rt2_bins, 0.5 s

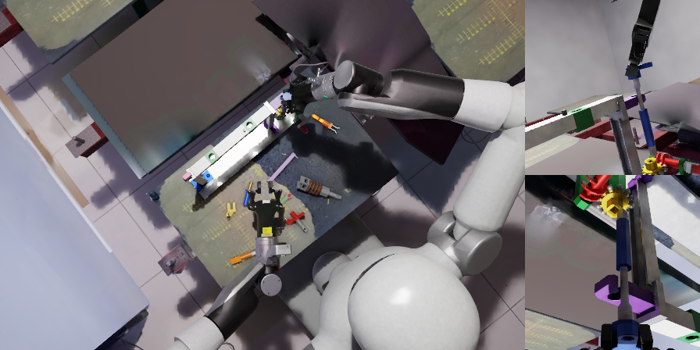R 504 -159 242, 38 32 -87, -65 76 -1, 21. L 375 20 129, 79 -62 4, -59 -77 -23, 23. Camera 329 67 1302, 6 -5 -100, -63 -77 0

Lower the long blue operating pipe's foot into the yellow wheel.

0 137 128 128 128 128 128 255 128 128 128 128 128 128 172
